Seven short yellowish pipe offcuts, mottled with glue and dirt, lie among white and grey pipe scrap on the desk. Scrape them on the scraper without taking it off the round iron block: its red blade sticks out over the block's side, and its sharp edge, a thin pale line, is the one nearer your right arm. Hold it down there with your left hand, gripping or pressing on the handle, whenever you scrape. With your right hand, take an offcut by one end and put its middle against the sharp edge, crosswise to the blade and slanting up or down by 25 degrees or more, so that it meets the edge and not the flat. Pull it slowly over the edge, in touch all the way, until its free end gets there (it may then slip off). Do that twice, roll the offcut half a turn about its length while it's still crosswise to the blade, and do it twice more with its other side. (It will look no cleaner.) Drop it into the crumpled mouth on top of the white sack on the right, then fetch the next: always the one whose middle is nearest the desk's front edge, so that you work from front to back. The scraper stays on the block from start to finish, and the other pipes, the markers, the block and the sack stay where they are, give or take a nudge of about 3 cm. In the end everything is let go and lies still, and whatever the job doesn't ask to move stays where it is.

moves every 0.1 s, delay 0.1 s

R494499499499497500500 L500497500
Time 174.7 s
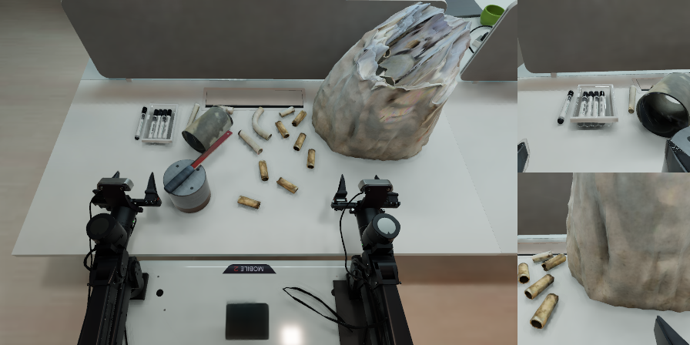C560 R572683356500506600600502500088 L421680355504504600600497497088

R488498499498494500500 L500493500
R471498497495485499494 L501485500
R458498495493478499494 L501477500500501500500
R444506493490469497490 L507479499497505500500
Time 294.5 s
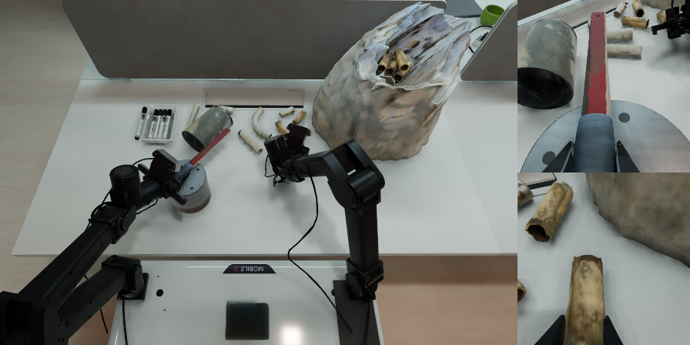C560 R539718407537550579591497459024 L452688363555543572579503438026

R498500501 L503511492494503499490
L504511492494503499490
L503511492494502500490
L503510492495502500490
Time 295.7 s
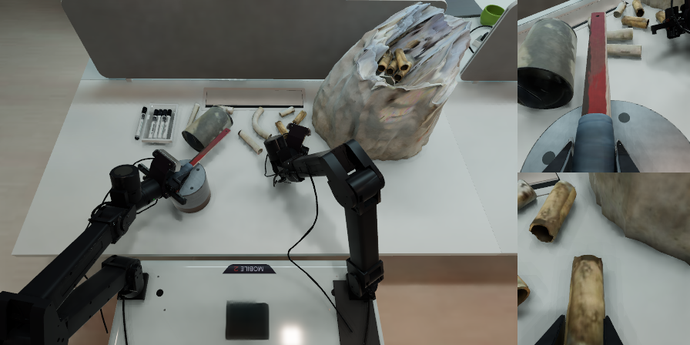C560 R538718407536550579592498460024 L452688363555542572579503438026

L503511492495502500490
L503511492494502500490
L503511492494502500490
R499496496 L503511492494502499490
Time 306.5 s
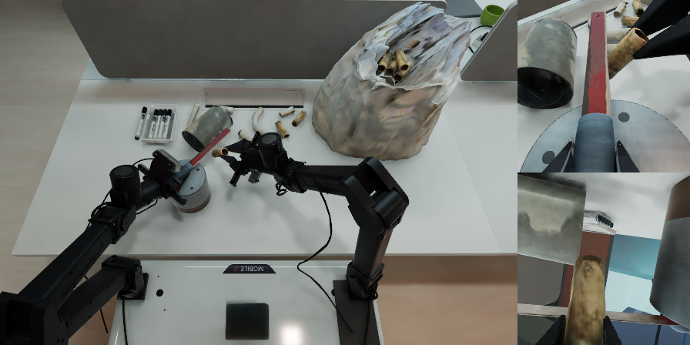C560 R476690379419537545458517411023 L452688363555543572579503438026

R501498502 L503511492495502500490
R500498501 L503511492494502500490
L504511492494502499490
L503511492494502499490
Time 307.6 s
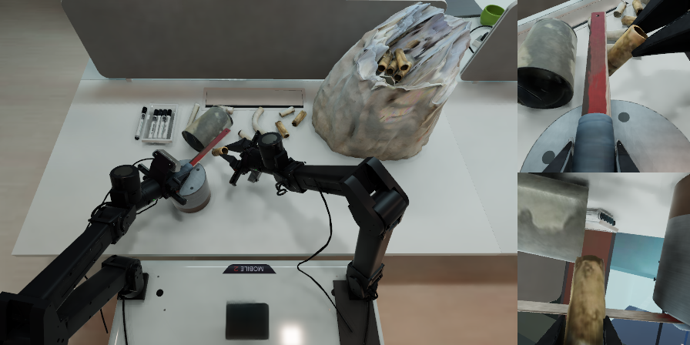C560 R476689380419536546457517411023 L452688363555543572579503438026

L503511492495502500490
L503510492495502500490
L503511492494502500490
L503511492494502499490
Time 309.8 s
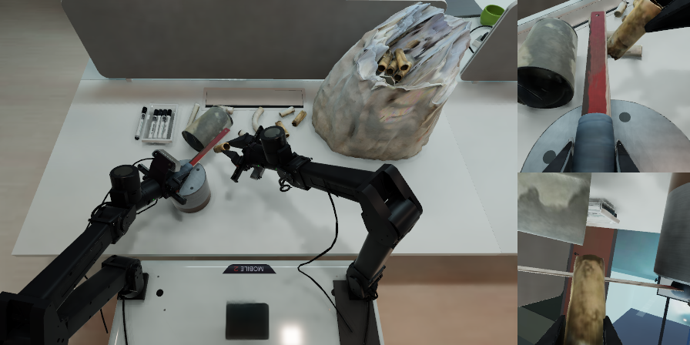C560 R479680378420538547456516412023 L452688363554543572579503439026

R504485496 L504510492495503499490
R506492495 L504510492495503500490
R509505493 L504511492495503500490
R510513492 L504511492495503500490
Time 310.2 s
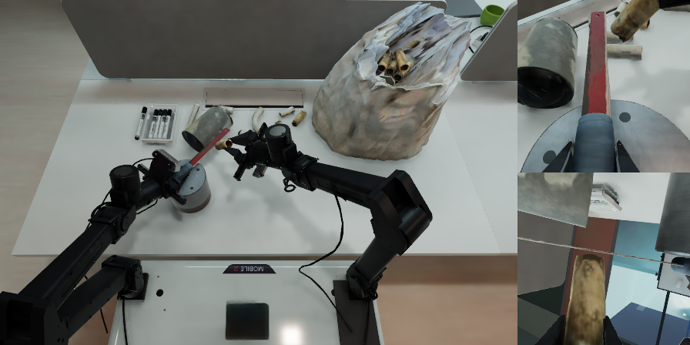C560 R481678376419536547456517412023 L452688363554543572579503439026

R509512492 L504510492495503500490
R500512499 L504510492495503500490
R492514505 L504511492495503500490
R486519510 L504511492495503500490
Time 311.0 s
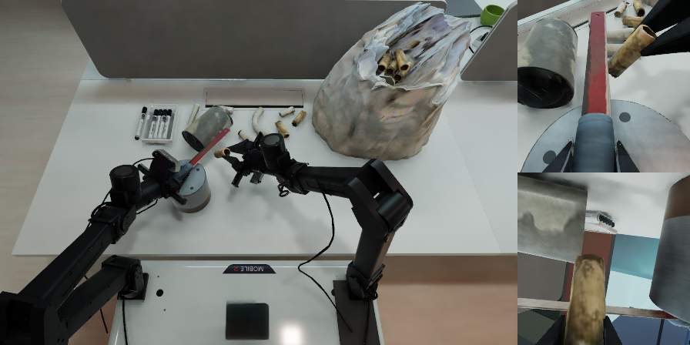C560 R476688380419536546457517411023 L452688363554543572579503439026

R491494507 L504510492495503499490
R495499504 L504510492495503500490
R496499503 L504510492495503500490
R498497501 L504511492495503500490
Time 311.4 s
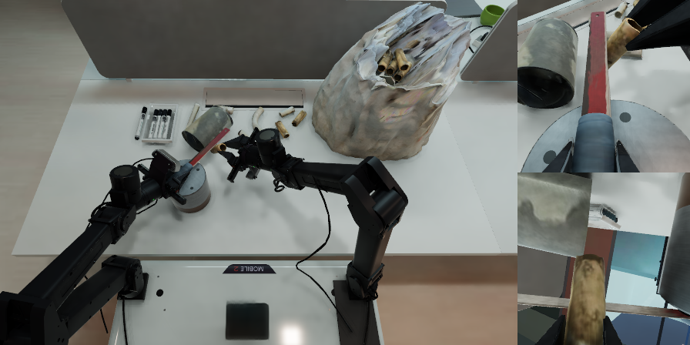C560 R475687381419536546457517411023 L452688363554543572579503439026

R499495500 L504511492495503500490
R501492499 L504510492495503500490
R503489497 L504510492495503500490
R504487497 L504511492495503500490
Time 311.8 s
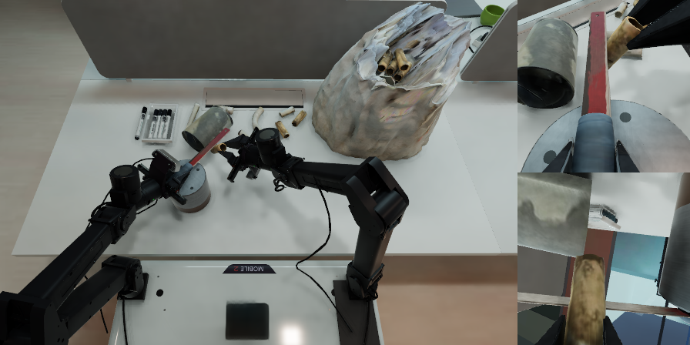C560 R475686381419537546457517411023 L452688363554543572579503439026

R504486497 L504511492495503500490
R504486496 L504510492495503499490
R504485496 L504510492495503499490
R504486497 L504510492495503500490
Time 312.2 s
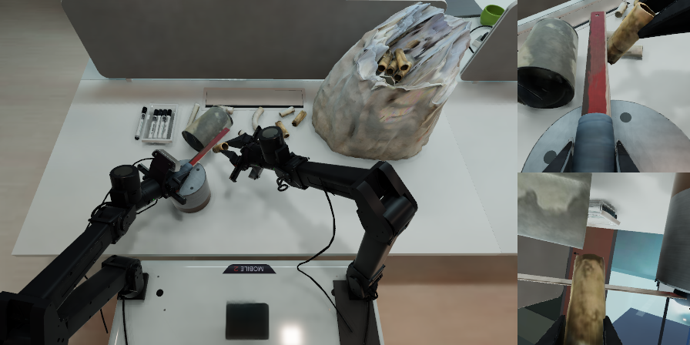C560 R477682379420537546457516411023 L452688363554543572579503439026

R504486497 L504511491495503500490
R504486496 L504511491495503500490
R504486496 L504510492495503499490
R506488495 L504511492494503499490
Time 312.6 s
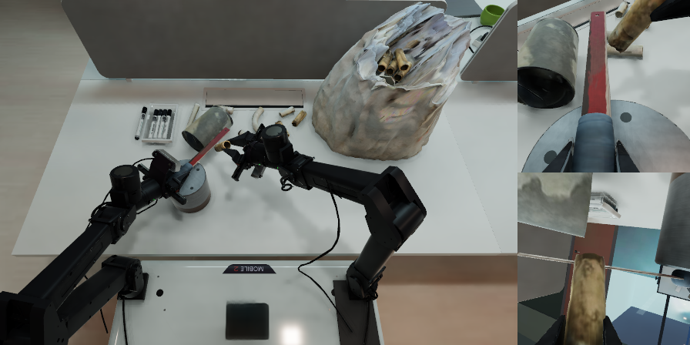C560 R479677378419535547456517412023 L452688363554543573579503439026

R508495494 L504510491494503499490
R516488493502500497490 L504510491495503499490
R523478493506500495490 L504511491495503499490
R532463501516501488490 L504510492495503499490
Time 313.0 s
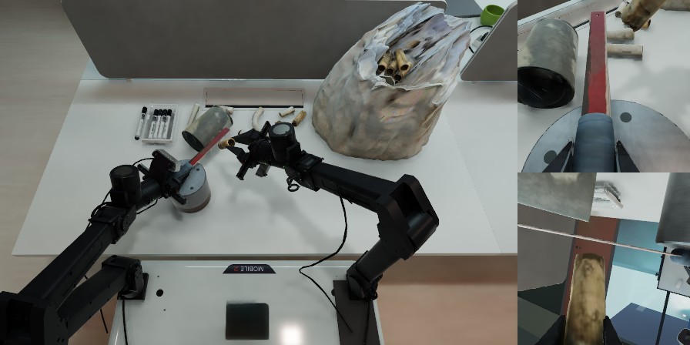C560 R484670376420534549456521413023 L452688363554543572579503439026

R537456507523502482490 L504510492494503499490
R542454514530504475490 L504510491494503499490
R544455517533504470490 L504511491494503499490
R547460519532505465490 L504511491495503500490
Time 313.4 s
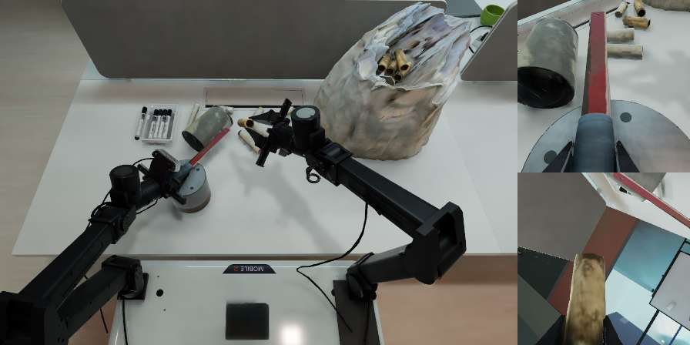C560 R499650380431532565463561430023 L452688363554543572579503439026

R548462520530505463490 L504511491495503500490
R550464520528505461490 L504511492494503499490
R552466521526505459490 L504510492494503499490
R554468522523505457490 L504510491494503499490
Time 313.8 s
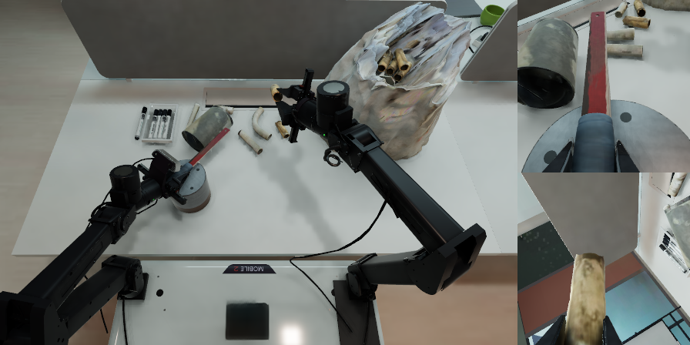C560 R518634389450530581494592462023 L452688363554543572579503439026

R554469523521505456490 L504511491495503499490
R555473524517505454490 L504511491495503499490
R556475524514505453490 L504510492494503500490
R557478524510505452490 L504510492494503500490
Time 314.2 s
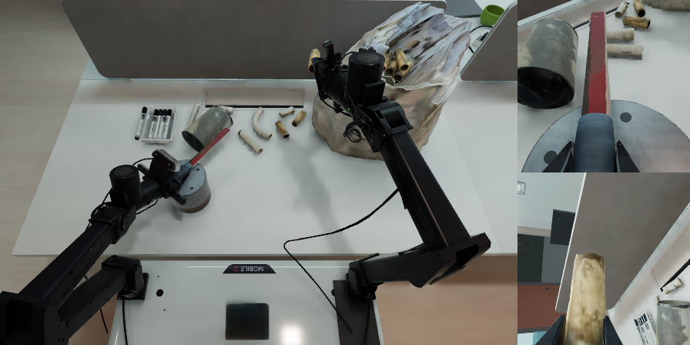C560 R540620398473528592543589485023 L452688363554543572579503439026

R558480525508506451490 L504511491495503499490
R559485526504506450490 L504511491495503499490
R561486526502506450490 L504510492495503499490
R562490525498506452490 L504510491494503499490
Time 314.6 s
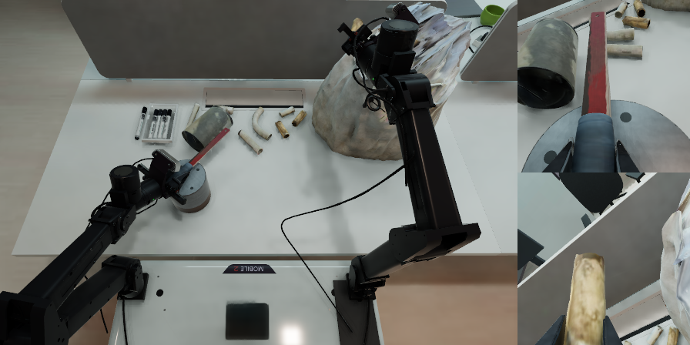C560 R563611409498527596585551487023 L452688363554542572579503439026

R563493525496506454490 L504510491494503499490
R562500525494505463490 L504511491494503500490
R561504525494503472490 L504511491494503499490
R551508522495501484490 L504511491494503499490
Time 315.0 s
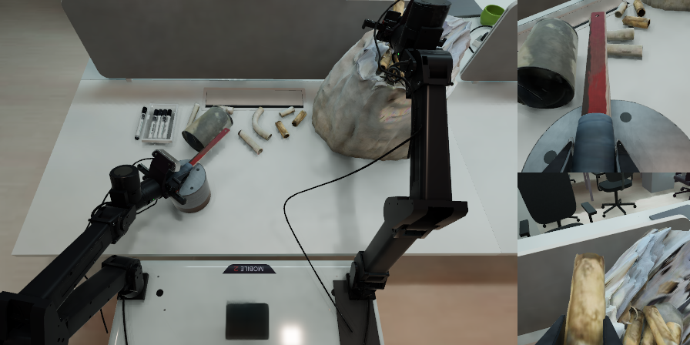C560 R588609419519526595597507479023 L452688363554543572579503439026

R540510518497499492490 L504511492495503499490
R525509512498498497490 L504511491495503499490
R515505509 L504510492494503500490
R505501505 L504510492494503500490
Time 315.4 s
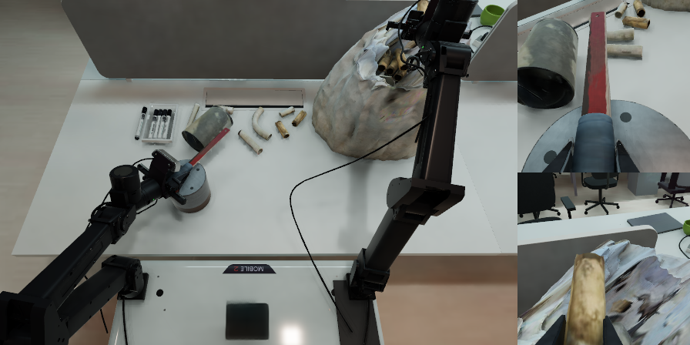C560 R600612424521528594598500478023 L452688363554543572579503439026

R501500503 L504511491495503499490
L504511491495503499490
L504510492495503499490
R501502502 L504511492494503500490
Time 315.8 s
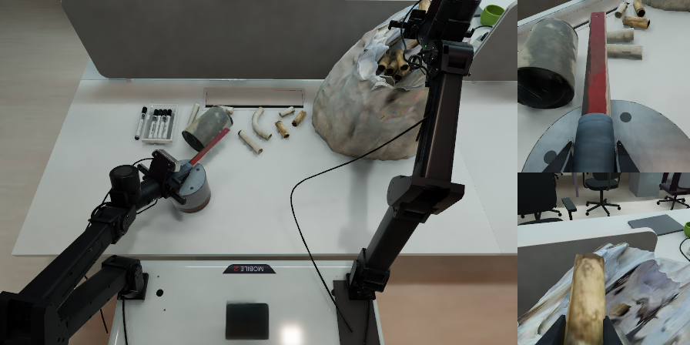C560 R601612424520527594598500479023 L452688363554542572579503439026

R501502502 L504510491494503500490
L504511491494503499490
L504511492495503499490
L504510492495503499490
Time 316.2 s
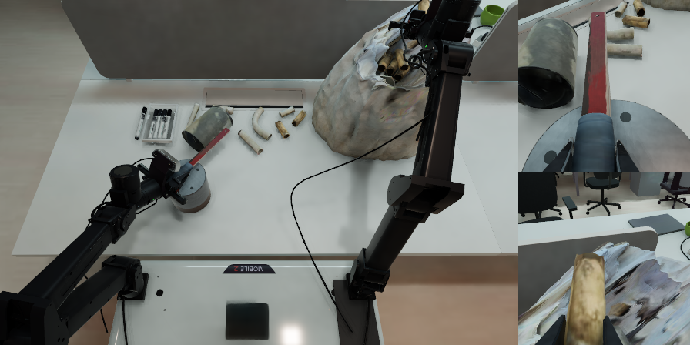C560 R601612425520528594598500479023 L452688363555543572579503439026

L504510492495503499490
L504511491494503500490
L504510491494503500490
L504511491494503500490
L504511492495503499490
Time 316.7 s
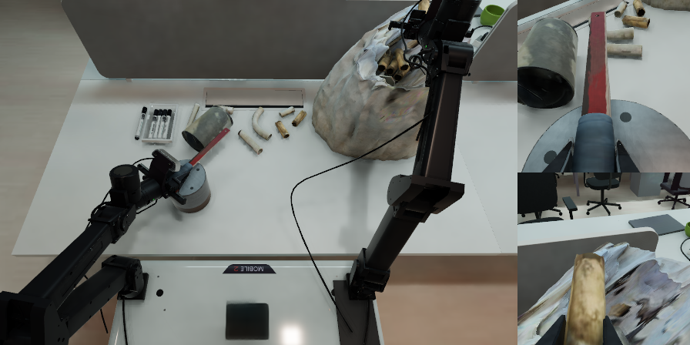C560 R601612425520527594598500479023 L452688363554543572579503439026

L504511492495503499490
R499500500500500500528 L504510492495503499490
R500500500500500500528 L504510492495502500490
R500500500500500500522 L504510492495502500490
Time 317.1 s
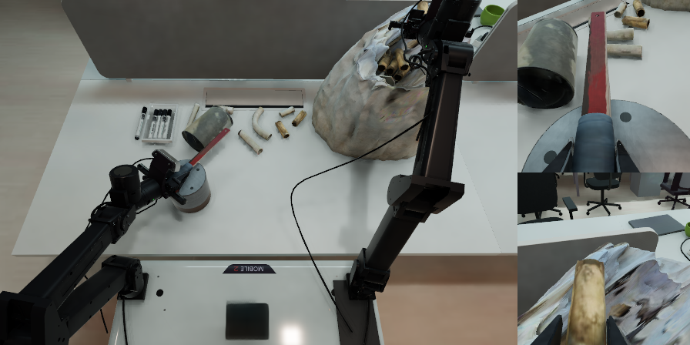C560 R601612425520527594598500479045 L452688363555543572579503439026

L504511491494503499490
L504511491494503499490
L504511492494503499490
L504511492494503499490
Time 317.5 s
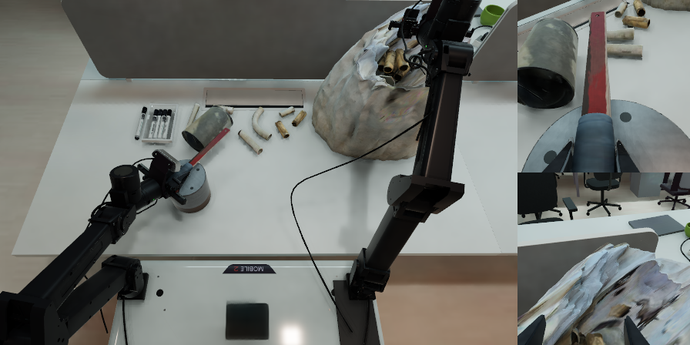C560 R601612425520527594598500479049 L452688363554543572579503439026

R494500497 L504510491494503499490
R488498494 L504510491495503499490
R472496487 L504511492494503499490
R461493480 L504511492494503499490
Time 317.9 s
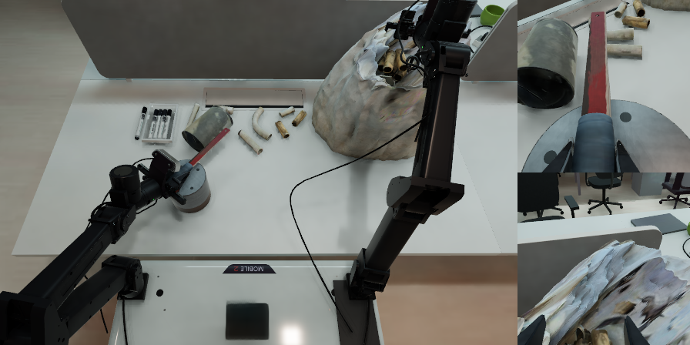C560 R596613423519528594598499480049 L452688363555543572579503439026

R448495475 L504510491494503499490
R443499471 L504510491495502500490
R441508471500500501500 L504511492495502500490
R443513471499499501500 L504511492494503499490
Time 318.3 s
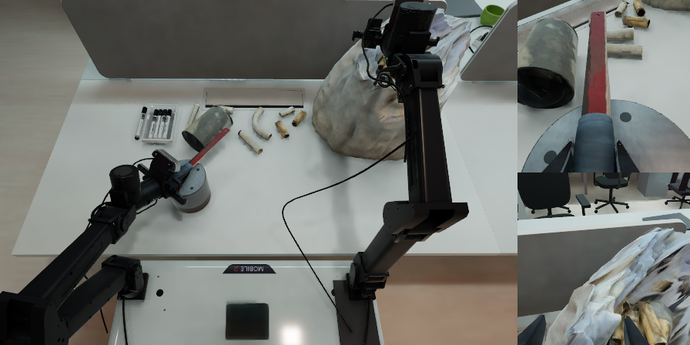C560 R572612412517528595599498483049 L452688363554543572579504439026

R446524474498496501500 L504510492494503499490
R448532476497494501500 L504510492494503499490
R454542482496492501500 L504511492495503499490
R458549486496491502500 L504511492495503499490
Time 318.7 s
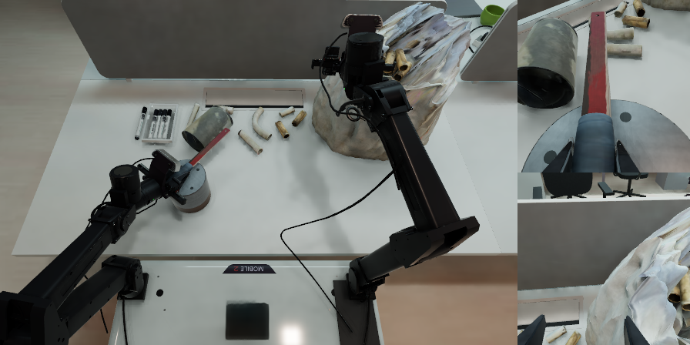C560 R548628402505534594600498495049 L452688363555543572579503439026

R466556491496490502500 L504510492495502499490
R470558495497490501500 L504510492494502500490
R474559501497489501500 L504510492494503500490
R477561505497488501500 L504511491494503499490
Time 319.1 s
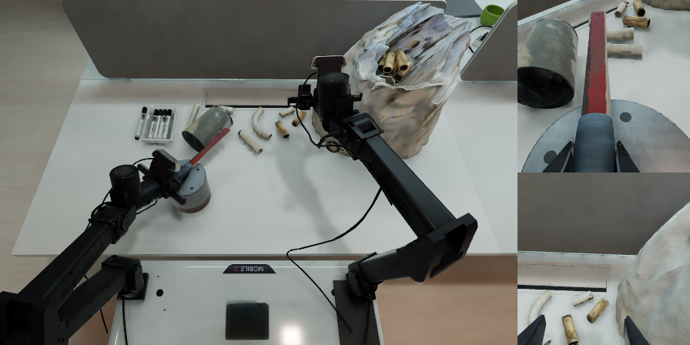C560 R537653400492540591600499510049 L452688363554543572579503439026

R481562509497487501500 L504511492495503499490
R484565512496487500500 L504511492495503499490
R487564516496487500500 L504510492495503499490
R489563517497487499500 L504510492495503499490
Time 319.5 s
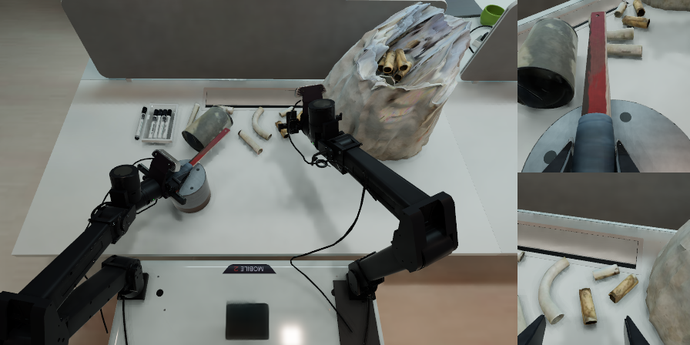C560 R532676403479546586597500524049 L452688363555543572579503439026

R491559518498488499505 L504510492494503499490
R492555519498489499505 L504511492494503499490
R494544517499491500500 L504511491495502499490
R496536513499493500500 L504510492495502500490
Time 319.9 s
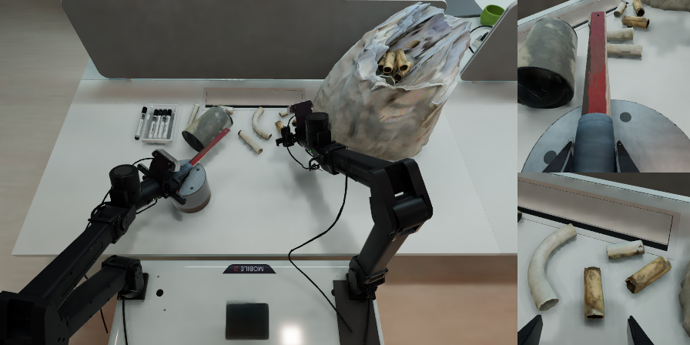C560 R530699410469551580593500536054 L452688363555542572579503439026

R497522509500496500500 L504511492494503500490
R498513506 L504511492494503499490
R498503504 L504510492495503499490
R499500502 L504510492495503499490
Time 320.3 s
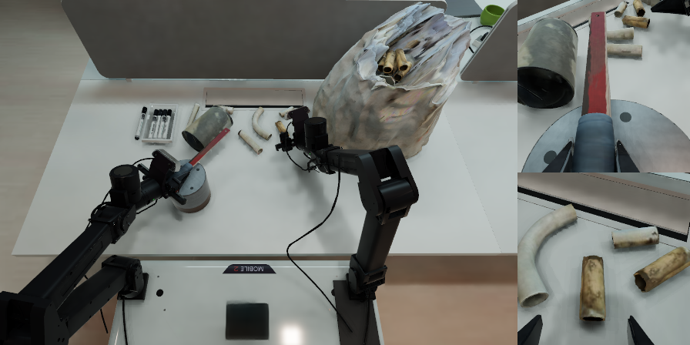C560 R529706412466551579592500539054 L452688363554543572579503439026

L504511492494502499490
L504510492494503499490
L504511492495503499490
L504511491495503499490
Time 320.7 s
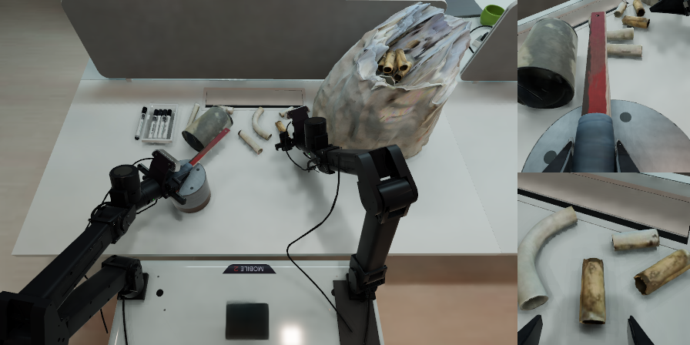C560 R529706413466551579592500539054 L452688363555543572579503438026

L504510492495502500490
L504510492494502500490
L504511491494503499490
L504511491494503499490
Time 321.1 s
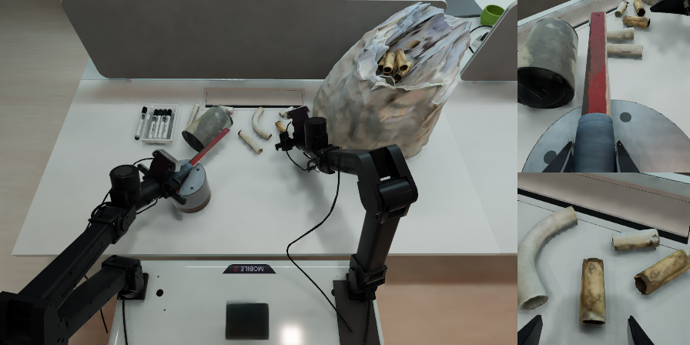C560 R529706413466551579592500540054 L452688363554543572579503439026

L504510492494503499490
L504511492494503499490
L504511491495503499490
L504510492495502499490
L504511492494502499490
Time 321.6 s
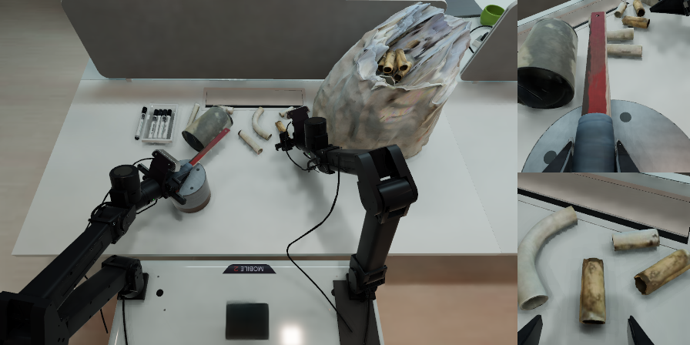C560 R529706413466551579592500540054 L452688363554542572579503439026

L504510492494503499490
R500503502 L504510491494503499490
R499506503 L504511491494503499490
R497512508500498500500 L504511492494503499490
R496517511500497500500 L504510492495503499490
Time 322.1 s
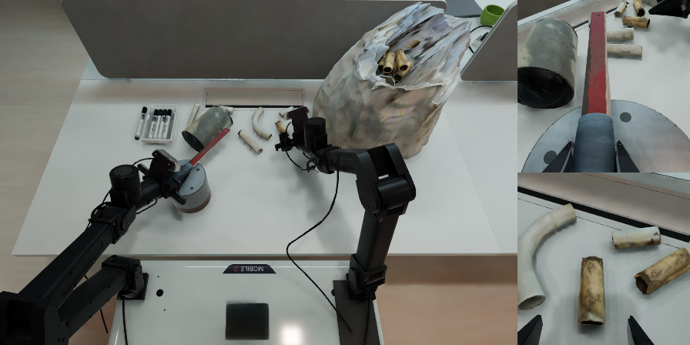C560 R528708414465551579592500540054 L452688363555543572579503439026

R495519512501497500490 L504510492495502499490
R495518512501498500490 L504510492495502500490
R495513511501499500492 L504510492494503500490
R496510509 L504511491494503499490
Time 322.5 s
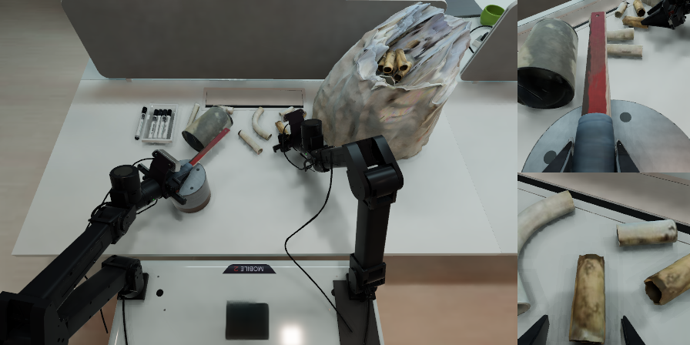C560 R527716418463552577590500543044 L452688363554543572579503439026

R497507506 L504511491495503499490
R498505503 L504511492495503499490
R498501502500500500460 L504511492494503499490
R499499501500500500460 L504510492494503499490
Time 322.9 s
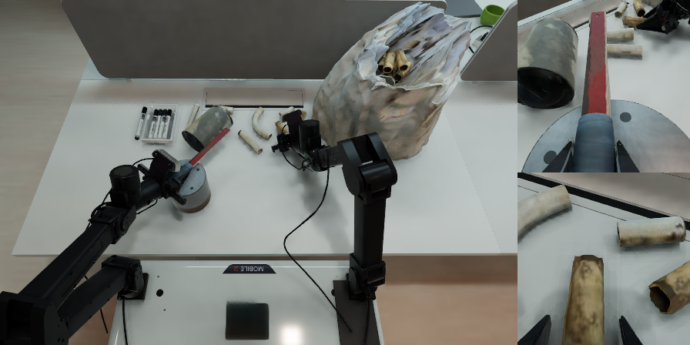C560 R526718420463551578590500543028 L452688363555543572579503439026

R499500500500500500473 L504510491494503499490
R499502498500500500478 L504511491494502499490
R499501498500500500478 L504511492495502499490
R500501499500500500478 L504511492495503499490
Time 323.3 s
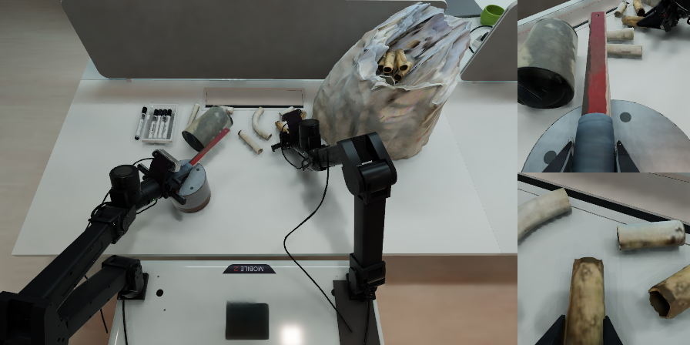C560 R526718420463551578590500543023 L452688363554542572579503439026

L504510492494503499490
L504510492494503499490
L504511492494503500490
L504511491495503500490
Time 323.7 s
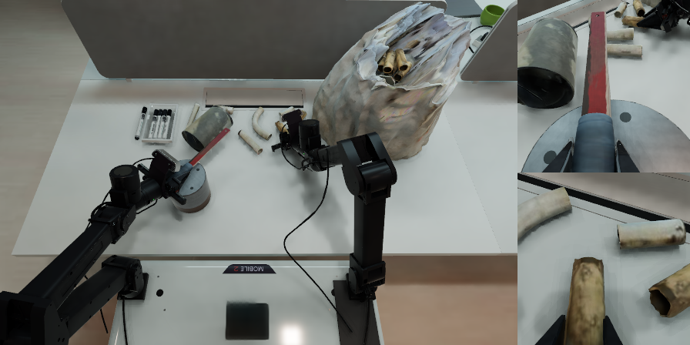C560 R526718420463551578590500543023 L452688363555543572579503439026

L504510492495503499490
L504510492495503499490
L504510492495503499490
L504511492495503500490
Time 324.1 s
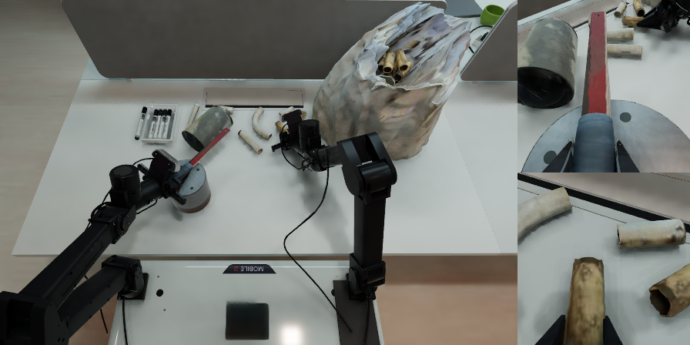C560 R526718420463551578590500543023 L452688363555543572579503439026

L504510492495502500490
L504510492495502500490
L504511491494503499490
L504511492494503499490
L504511492494503499490
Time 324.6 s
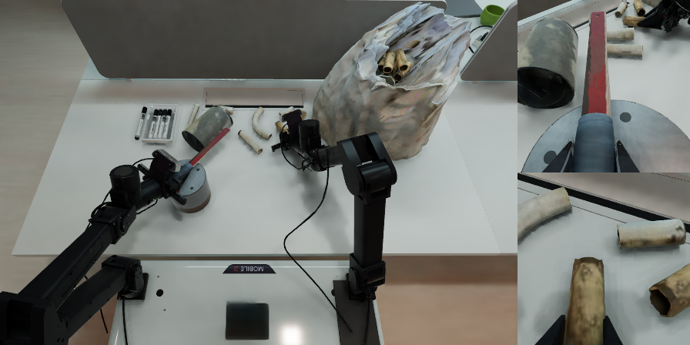C560 R526718420463551578590500543023 L452688363554543572579503439026

R499494499 L504510492494503499490
R499488499 L504510492494503499490
R491477492499499499490 L504511491495503499490
R483466487499498498490 L504510492495502499490
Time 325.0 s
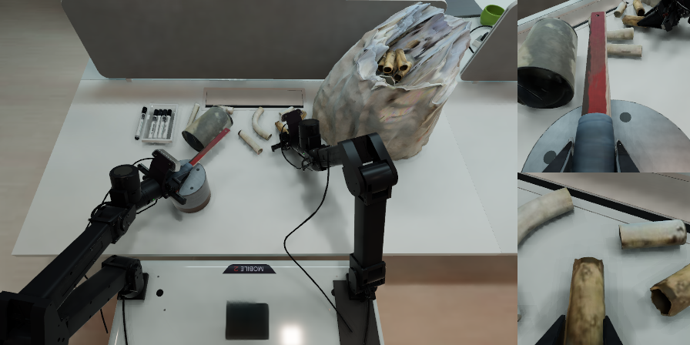C560 R525715419464552577590499543023 L452688363555543572579503439026

R470465476497495493490 L504510492495502500490
R463469467494493490490 L504510492494503500490
R460478460491490485490 L504511492494503499490
R461483458489487482490 L504511491495503499490
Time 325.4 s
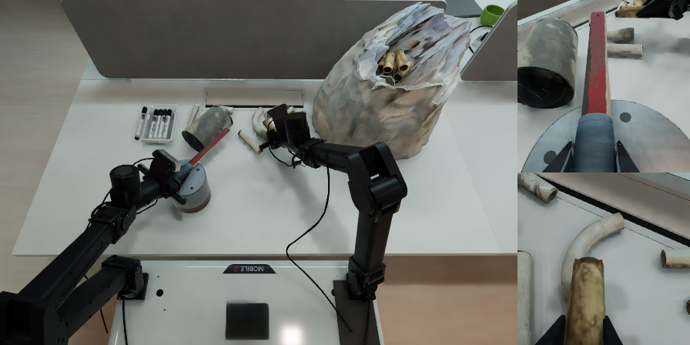C560 R510703408462560571585493552023 L452688363554543572579503439026

R462487457488485479490 L504510492495503499490
R463489456488484479490 L504510492494503499490
R463491456488483479490 L504511492494503499490
R464494457488483480490 L504511492495503499490
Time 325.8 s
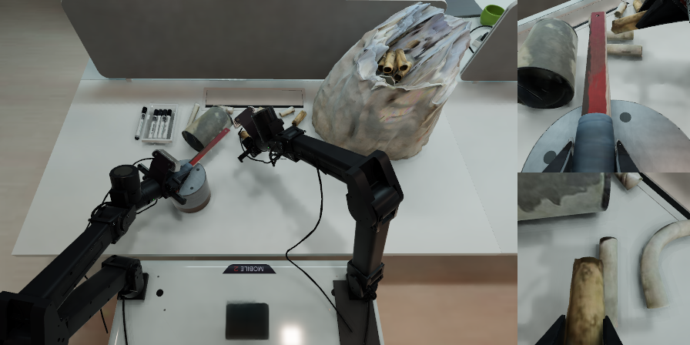C560 R493696392465576554568482571023 L452688363555543572579503439026

R469497463489485482490 L504510492495502499490
R473496469490486484490 L504510492495502500490
R479494481493490488490 L504510492494503500490
R483493489495494491490 L504511491494503499490
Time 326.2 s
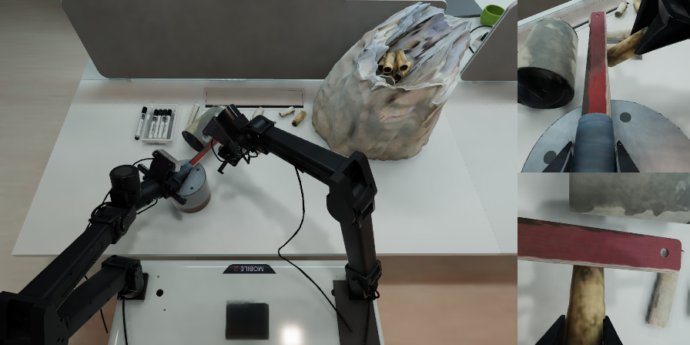C560 R480694381471587539550479584023 L452688363554543572579503439026

R491494496497497494490 L504511491495503499490
R497497500498499496490 L504510492495503499490
L504511492494503499490
R502499499 L504511492494503499490
